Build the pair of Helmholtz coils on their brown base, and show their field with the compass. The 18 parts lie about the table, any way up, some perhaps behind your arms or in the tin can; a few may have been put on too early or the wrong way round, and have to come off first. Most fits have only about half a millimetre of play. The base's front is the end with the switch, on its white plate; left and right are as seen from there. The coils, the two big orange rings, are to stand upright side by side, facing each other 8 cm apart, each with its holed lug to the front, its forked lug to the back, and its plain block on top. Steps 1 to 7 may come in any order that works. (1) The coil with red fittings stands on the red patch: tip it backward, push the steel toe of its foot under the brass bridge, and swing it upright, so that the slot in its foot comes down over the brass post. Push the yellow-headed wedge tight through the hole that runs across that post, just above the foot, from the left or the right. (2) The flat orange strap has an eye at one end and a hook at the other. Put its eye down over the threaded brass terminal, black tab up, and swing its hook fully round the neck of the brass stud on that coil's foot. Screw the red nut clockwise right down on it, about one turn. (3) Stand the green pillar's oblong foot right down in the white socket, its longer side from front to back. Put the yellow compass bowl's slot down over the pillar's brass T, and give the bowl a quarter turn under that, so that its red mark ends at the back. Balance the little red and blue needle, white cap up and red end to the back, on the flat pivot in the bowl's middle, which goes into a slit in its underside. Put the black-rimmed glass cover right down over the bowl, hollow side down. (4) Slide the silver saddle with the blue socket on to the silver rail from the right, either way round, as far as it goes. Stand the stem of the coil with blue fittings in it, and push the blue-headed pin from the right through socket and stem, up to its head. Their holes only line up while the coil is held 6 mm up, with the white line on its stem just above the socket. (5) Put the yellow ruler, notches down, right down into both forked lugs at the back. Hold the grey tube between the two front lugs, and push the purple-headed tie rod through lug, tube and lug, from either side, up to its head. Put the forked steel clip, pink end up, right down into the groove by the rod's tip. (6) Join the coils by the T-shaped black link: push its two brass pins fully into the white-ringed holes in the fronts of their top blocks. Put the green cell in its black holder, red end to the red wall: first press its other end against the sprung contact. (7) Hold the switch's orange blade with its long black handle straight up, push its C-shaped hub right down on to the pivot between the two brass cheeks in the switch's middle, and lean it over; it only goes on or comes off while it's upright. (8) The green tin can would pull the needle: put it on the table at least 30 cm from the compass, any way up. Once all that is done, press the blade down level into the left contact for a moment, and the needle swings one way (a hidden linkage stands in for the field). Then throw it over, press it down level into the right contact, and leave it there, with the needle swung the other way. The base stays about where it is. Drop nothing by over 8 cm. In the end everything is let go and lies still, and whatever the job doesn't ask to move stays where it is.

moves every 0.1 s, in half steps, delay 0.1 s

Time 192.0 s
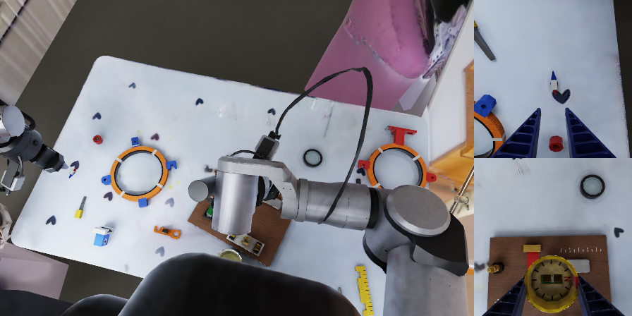C569 R517692311524587543588500452052e563617268 L374716329500600500414500551029e383615269

R505504503
R502506501
R500508500
R500508500
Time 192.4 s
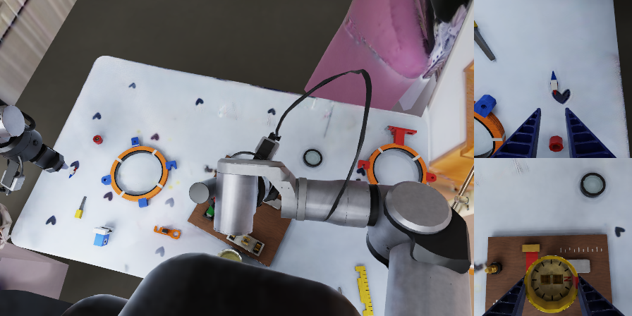C569 R518692312524586544588500452052e562615268 L374716329500600500414500551029e383615269

R500512498e495488505
R500512498e495488505
R502508501
R502510501
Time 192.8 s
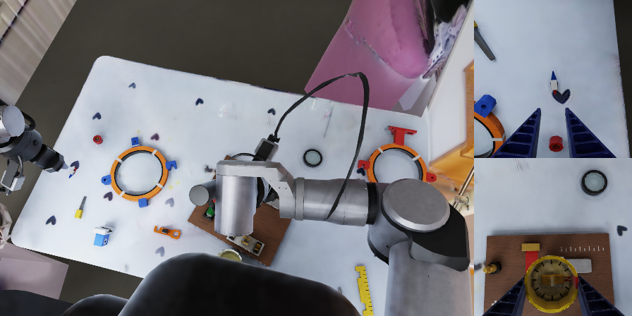C569 R518694312524586544588500452052e562614269 L374716329500600500414500551029e383615269

R501508498
R500500500
hold
hold
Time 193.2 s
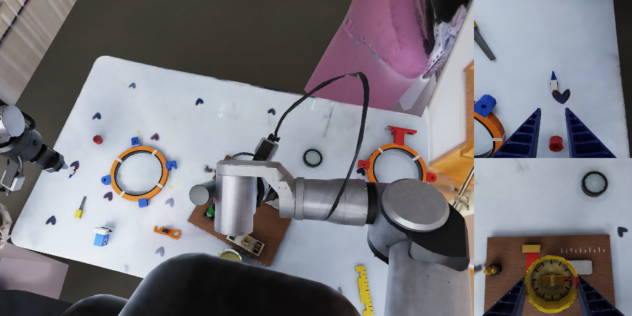C569 R518694312524586544588500452052e562613269 L374716329500600500414500551029e383615269

hold
hold
R500500498502488500490
R500500498502476500490
R501500498500468500490
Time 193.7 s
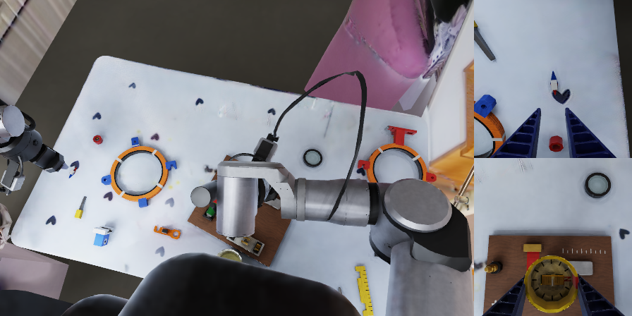C569 R517694312520586546591500460052e564613268 L374716329500600500414500551029e383615269

R500500498500466500490
R500500498500464500490
R500500498500462500490
R502500500500464500490
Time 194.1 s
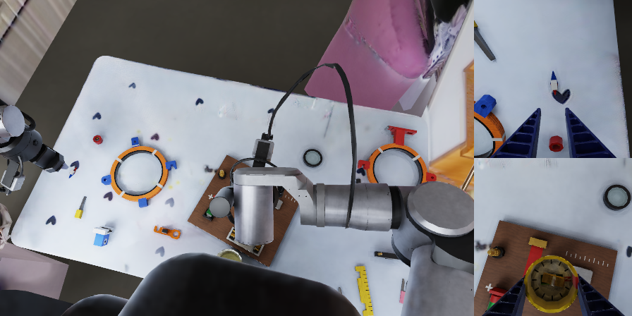C569 R517694312507586550599500485052e571610266 L374716329500600500414500551029e383615269

R501500498500464500490
R501500498500464500490
R502500500500464500490
R500500500500464500490
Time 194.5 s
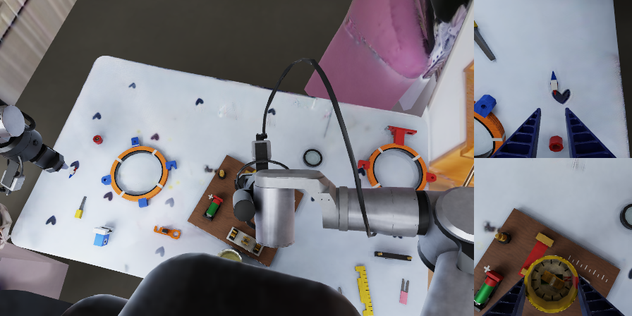C569 R516694312493586550599500513052e578607263 L374716329500600500414500551029e383615269

R501500498500464500490
R501500498500464500490
R502500500500466500490
R502500500502466500490
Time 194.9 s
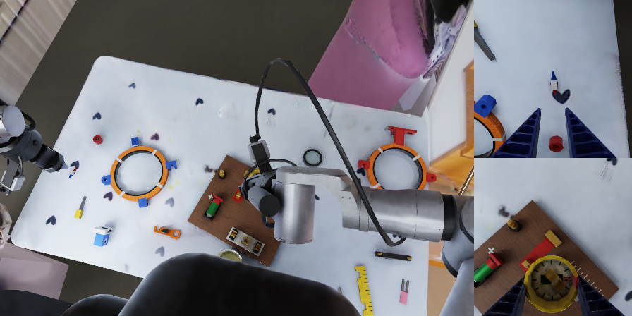C569 R516694312480586546592501539052e584603261 L374716329500600500414500551029e383615269

R504500501501464498490
R504500501500464498490
R505500503500466500490
R505500503500466500490e510488491
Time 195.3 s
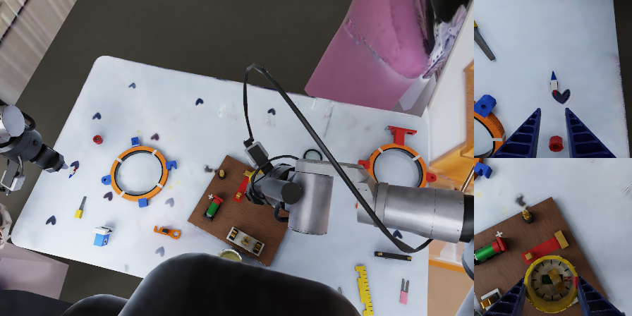C569 R515694311468586539578500563052e586599259 L374716329500600500414500551029e383615269

R504500501500466500490
R505500503500466500490
R505500503502466500490
R505500505502470500490
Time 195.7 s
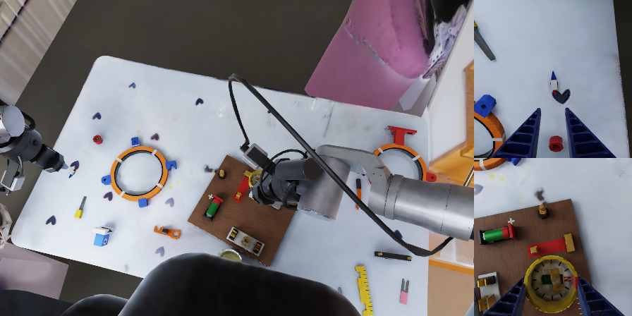C569 R515694311459586529558500581052e587597258 L374716329500600500414500551029e383615269

R505502503500474498490
R505502503500486498490
R505502503
R504502501
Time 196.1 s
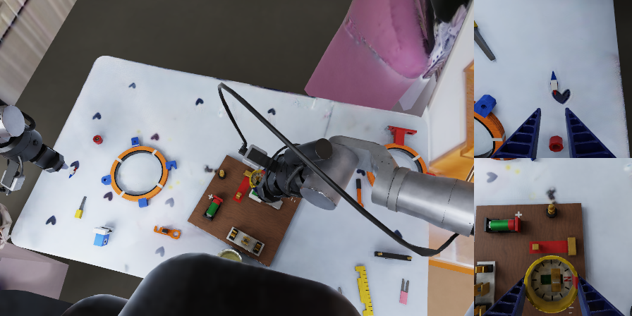C569 R516694311456586524548500588052e587596259 L374716329500600500414500551029e383615269

hold
hold
hold
hold
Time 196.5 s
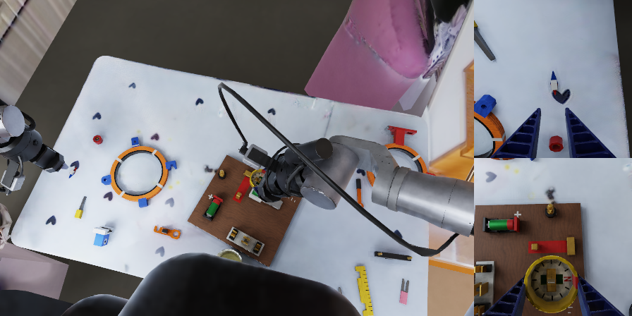C569 R516694311456586524548500588052e587596259 L374716329500600500414500551029e383615269

hold
R500500502
R501500506
R501500506
hold
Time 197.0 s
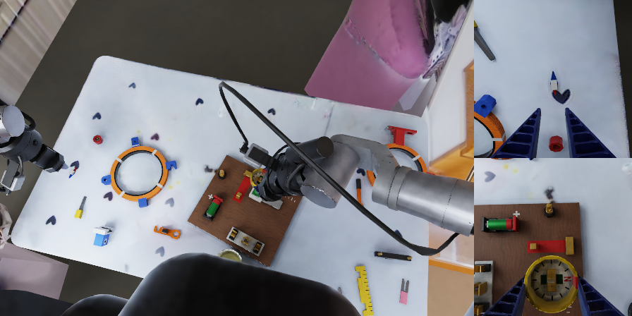C569 R516694312456586524548500588052e587597259 L374716329500600500414500551029e383615269

hold
hold
R498500499502500500514 L498520500500494500500
R498500499502500500514 L498540499500486500500
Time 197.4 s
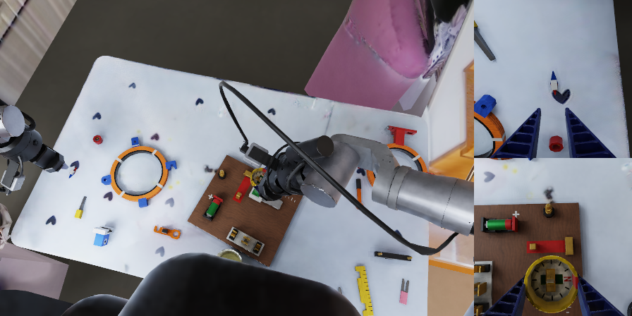C569 R516694312456586525549499587052e587597259 L374717329500600500413500550029e384616270

R500500498500498500512 L500530498500490500500
R504484499 L498524500
R510472498 L499528502
R508468498 L500532500
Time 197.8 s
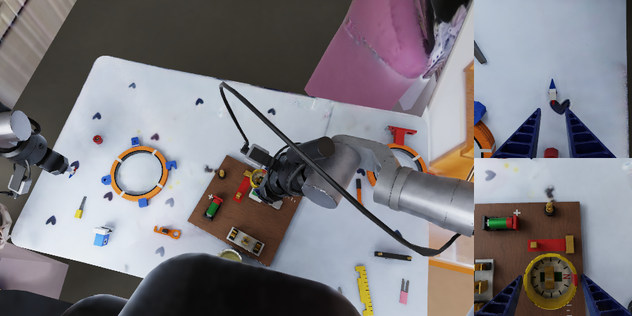C569 R517692311456587524548500588064e588596258 L374724329500600500411500546029e386620271

R501478498 L498516500
R500482498 L498510500
R501482498 L499510502
R502480500 L500512502
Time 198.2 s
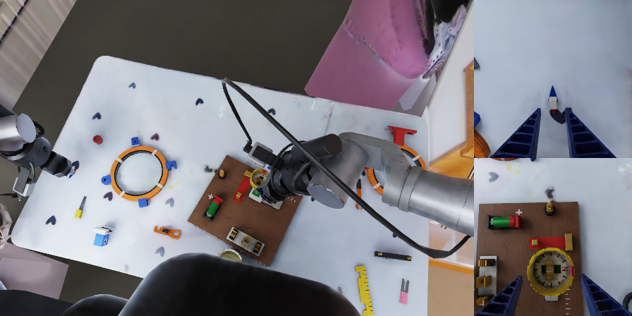C569 R518689311456587524548500588064e590593257 L374727329500600500411500546029e389623272

R502482500 L500508502
R500484500 L500508500
R500486500 L500508500
R500484500 L500508500
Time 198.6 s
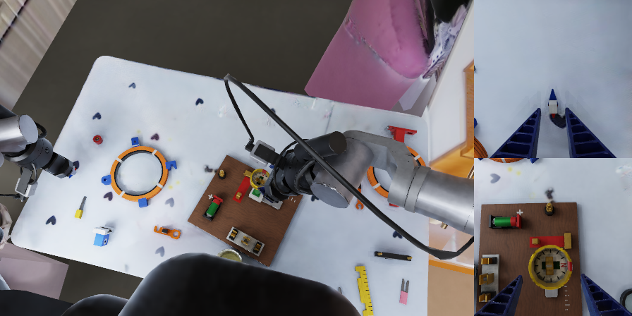C569 R519686310456587524548500588064e591592256 L374729329500600500411500546029e390625273

R500486500 L500506502
R499492502 L500502502500500500471
R498496500 L500500502500500500471
R499496502 L500500500500500500485
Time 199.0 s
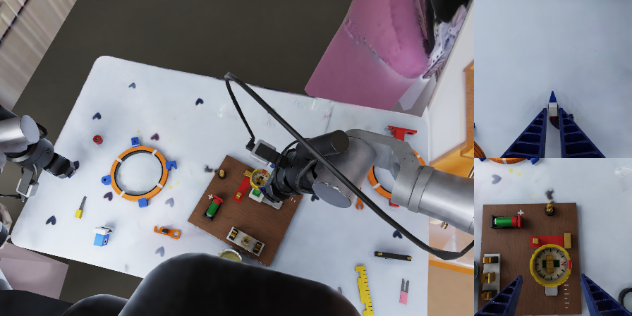C569 R519685310456587524548499588064e591591255 L374729329500600500411500546008e391625273

R499496502 L500500500500500500493
R499496502 L502500500500500500493
L500500500500500500493
hold
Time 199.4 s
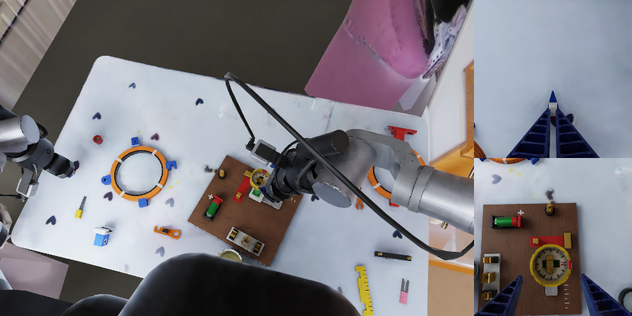C569 R519685310456587524548500588064e591591255 L374729329500600500411500546008e391625273

hold
hold
hold
hold
R510500506500504500517 L510472500
